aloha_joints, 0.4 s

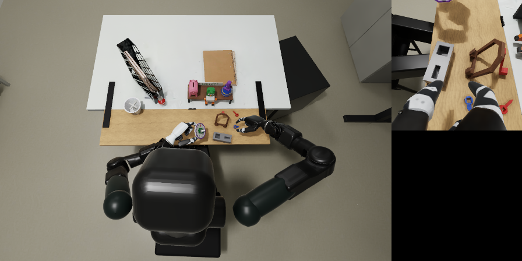R joints -76 -71 106 -1 32 -6 6, 413 -254 108, -1 66 -75, 100 8 5, 33, tips 8 45 211, 14 92 203, -3 55 138, -25 64 135, -47 75 136. L joints -30 26 -60 -8 5 9 24, 371 -48 117, -2 -100 6, 98 -1 20, 37, tips 7 47 189, 16 136 186, 25 88 133, 47 96 126, 69 107 120. Camera 31 -35 1120, 32 0 -95, 4 -100 1
[-0.529, 0.452, -1.039, -0.145, 0.084, 0.160, 0.422, 0.39, 0.007, 0.047, 0.189, 0.016, 0.136, 0.186, 0.025, 0.088, 0.133, 0.047, 0.096, 0.126, 0.069, 0.107, 0.120, -1.319, -1.239, 1.844, -0.010, 0.559, -0.109, 0.097, 0.34, 0.008, 0.045, 0.211, 0.014, 0.092, 0.203, -0.003, 0.055, 0.138, -0.025, 0.064, 0.135, -0.047, 0.075, 0.136]

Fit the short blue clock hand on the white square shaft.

[-0.518, 0.446, -1.018, -0.142, 0.100, 0.159, 0.399, 0.00, 0.007, 0.046, 0.188, 0.016, 0.136, 0.185, 0.025, 0.088, 0.133, 0.047, 0.096, 0.126, 0.069, 0.107, 0.120, -1.302, -1.129, 1.877, 0.208, 0.508, -0.175, 0.192, 0.43, 0.007, 0.045, 0.211, 0.014, 0.092, 0.203, -0.003, 0.055, 0.138, -0.025, 0.064, 0.135, -0.047, 0.075, 0.135]
